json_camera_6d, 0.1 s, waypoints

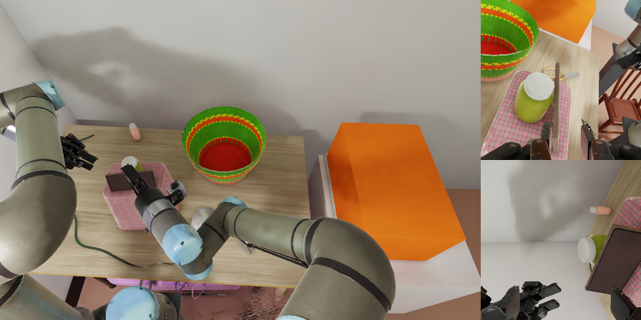R -302 53 827, -61 -42 67, 19 74 64, 88. L -457 8 897, 72 49 49, 14 59 -79, 32. Camera 1124, 2 -57 -82
{"right": {"position": [-0.302, 0.053, 0.827], "rotation": [0.772, -0.519, 0.368, 0.194, 0.743, 0.640], "gripper": 0.088}, "left": {"position": [-0.457, 0.008, 0.897], "rotation": [0.681, -0.638, -0.359, 0.136, 0.592, -0.794], "gripper": 0.032}}

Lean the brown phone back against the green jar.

{"done": true}
